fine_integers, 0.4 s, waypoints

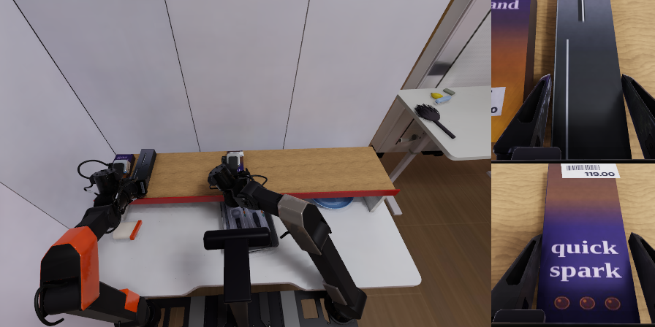R 418 6 176, 90 -2 -44, -2 -100 1, 72. L 399 359 180, 86 0 -51, 0 -100 0, 60. Camera -106 -14 840, 64 -2 -77, -5 -100 -1
41787,610,17623,26540,-138,16496,7198,39856,35927,17957,27256,-62,15583,6039

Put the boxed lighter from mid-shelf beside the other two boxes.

40543,718,21284,26552,-218,16695,7296,38699,36035,21677,27247,-73,15672,6152
